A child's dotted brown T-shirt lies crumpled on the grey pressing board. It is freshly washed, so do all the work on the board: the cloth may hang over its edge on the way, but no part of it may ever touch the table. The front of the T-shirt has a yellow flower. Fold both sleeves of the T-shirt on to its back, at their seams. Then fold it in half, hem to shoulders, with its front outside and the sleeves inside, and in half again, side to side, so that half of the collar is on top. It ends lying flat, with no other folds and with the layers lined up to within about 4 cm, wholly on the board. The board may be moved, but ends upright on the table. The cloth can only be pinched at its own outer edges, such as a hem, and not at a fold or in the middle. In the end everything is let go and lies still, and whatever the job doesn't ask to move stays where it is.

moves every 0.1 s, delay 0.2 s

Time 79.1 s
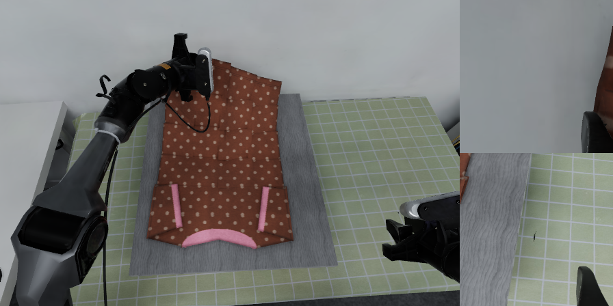C560 R578628287493579561598495518031 L485618384547540579501589454011

L501504500
L501503500
L500503500
L500503500
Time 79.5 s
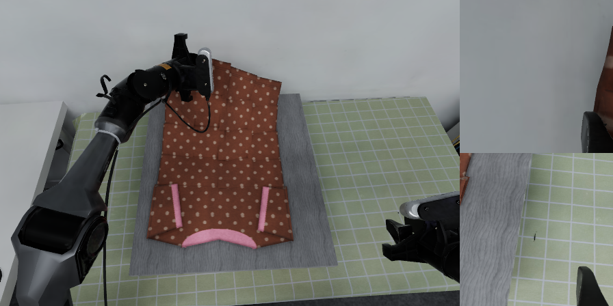C560 R578628287493579561598495518031 L485618384546540579500589454011

L500502500
L500502500
L500502500
L500502500
hold
L498496486498501501490
L497490472497502501490
L496484461496503501490
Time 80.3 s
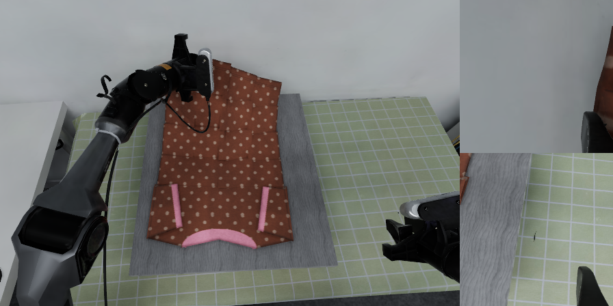C560 R578628287493579561598495518031 L485618384546541578500588453011

L497482468498502501490
L497482466498502501490
L497485462497502501490
L497487456496503501490
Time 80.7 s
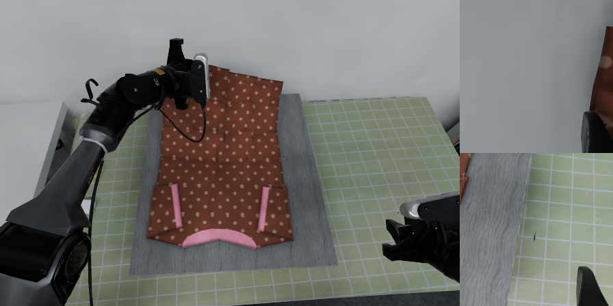C560 R578628287493579561598495518031 L484614374547544576499587451011

L499488465497502500490
L499489465
L499491461498501500490
L499492456497502500490
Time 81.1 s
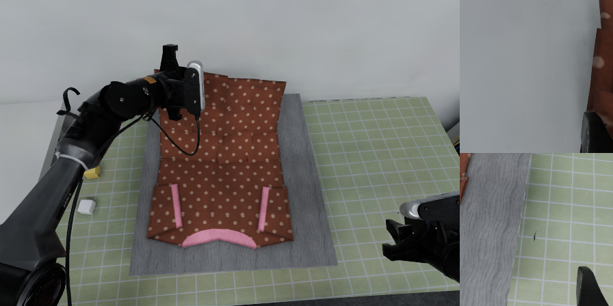C560 R578628287493579561598495518031 L483610363548547574497585448011

L499491466
L499495465498501500490
L499499460497501500490
L499502454497501500490
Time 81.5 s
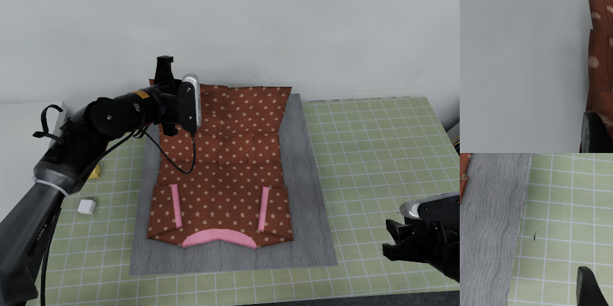C560 R578628287493579561598495518031 L483607351549548573497584446011

L499500465
L499503466498500500490
L498507464498499500490
L498510459497499500490
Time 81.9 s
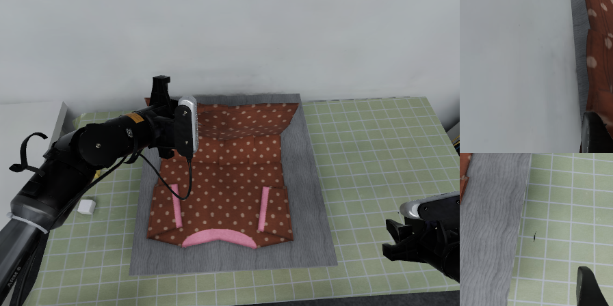C560 R578628287493579561598495518031 L483608337550551570496582443011

L498507468
L498508469498500499490
L497511466
L497515461498500499490
